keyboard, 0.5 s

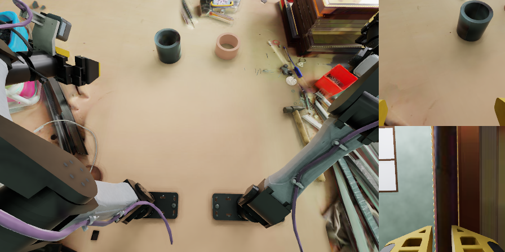R 587 398 518, 39 2 92, -1 100 -1, 13. L -285 372 324, 32 65 69, 91 -2 -40, 92. Camera 570, -1 94 35, 100 1 0

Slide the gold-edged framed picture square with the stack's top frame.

R> a5 r6 s11 x1
